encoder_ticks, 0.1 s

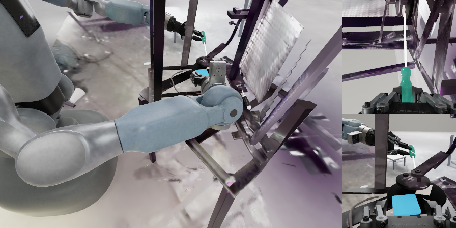R joints -3 68 -18 54 30 -5 -66, 626 52 629, 8 94 -33, 100 -7 2, 61. L joints 30 -35 1 -69 39 -37 -5, 677 337 632, 80 -58 -16, -10 14 -99, 18. Camera 461 -521 1026, 5 67 -74, 100 -7 0
2009,2818,1847,2660,2392,1991,1297,61,2384,1655,2062,1268,2496,1630,1985,18

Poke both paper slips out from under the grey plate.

2008,2819,1846,2659,2391,1992,1299,61,2367,1645,2066,1288,2502,1619,1988,0
